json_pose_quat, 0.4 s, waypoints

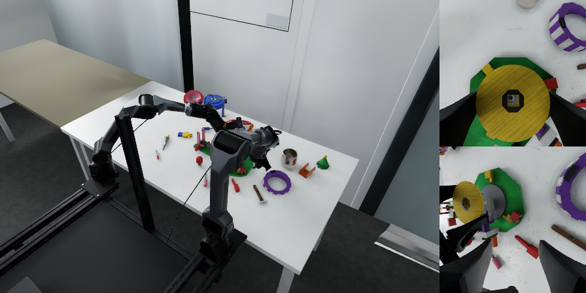R 350 -208 135, 22 40 -89, -17 -88 -44, 59. L 419 -86 96, 32 -37 -87, -75 -66 0, 87. Camera -458 -636 948, 63 45 -63, 59 -81 1
{"right": {"position": [0.350, -0.208, 0.135], "rotation": [0.217, -0.966, 0.107, -0.092], "gripper": 0.059}, "left": {"position": [0.419, -0.086, 0.096], "rotation": [0.105, 0.882, -0.398, 0.231], "gripper": 0.087}}

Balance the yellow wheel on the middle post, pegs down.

{"left": {"position": [0.421, -0.083, 0.081], "rotation": [0.097, 0.884, -0.395, 0.231], "gripper": 0.075}}
